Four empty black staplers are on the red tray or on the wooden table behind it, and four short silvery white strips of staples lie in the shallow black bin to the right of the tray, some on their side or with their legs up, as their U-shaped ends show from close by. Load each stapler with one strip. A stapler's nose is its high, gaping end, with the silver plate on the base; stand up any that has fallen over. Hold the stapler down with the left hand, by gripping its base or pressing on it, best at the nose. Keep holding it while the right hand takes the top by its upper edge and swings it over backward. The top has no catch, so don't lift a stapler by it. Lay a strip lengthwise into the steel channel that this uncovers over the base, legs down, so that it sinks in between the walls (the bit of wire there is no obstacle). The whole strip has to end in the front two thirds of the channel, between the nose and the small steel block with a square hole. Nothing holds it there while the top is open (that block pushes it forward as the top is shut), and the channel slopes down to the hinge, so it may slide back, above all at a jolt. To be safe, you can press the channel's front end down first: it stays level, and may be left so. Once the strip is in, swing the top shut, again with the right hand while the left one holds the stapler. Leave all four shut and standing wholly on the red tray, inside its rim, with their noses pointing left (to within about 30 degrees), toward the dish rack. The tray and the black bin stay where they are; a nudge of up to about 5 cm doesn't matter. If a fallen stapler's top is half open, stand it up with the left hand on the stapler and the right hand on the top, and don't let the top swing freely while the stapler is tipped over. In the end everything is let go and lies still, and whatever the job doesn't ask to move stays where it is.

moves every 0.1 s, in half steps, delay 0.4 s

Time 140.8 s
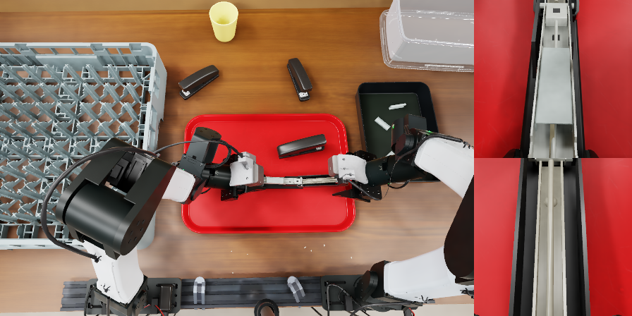C572 R556691295442582499501502600058 L514693296588547500500499400029

R500504494 L498504489
R500504496 L498504489
L498504489
L498504489
L498504489
L498504489
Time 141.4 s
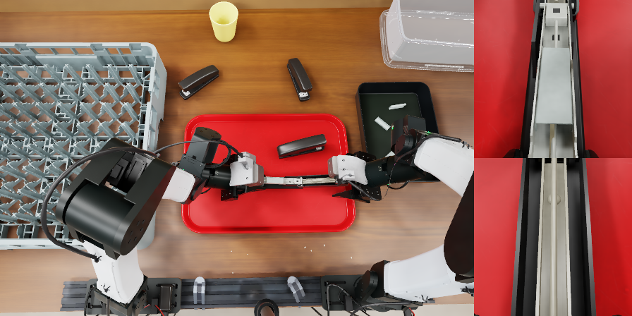C572 R556691295442582498501503600058 L514693296588547500500499400029

L498504489
L498504489
R500500500502500501465 L498504489
R500500500502500501465 L498504489
R501498498500500500484 L498504489
R500498496 L497504490
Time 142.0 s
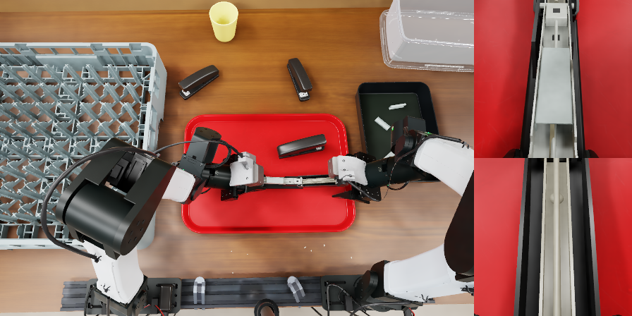C572 R556691294442581498501503600049 L514693296588547500500499400029

R501498496 L497504490
L499502491
L499502491
L499502491
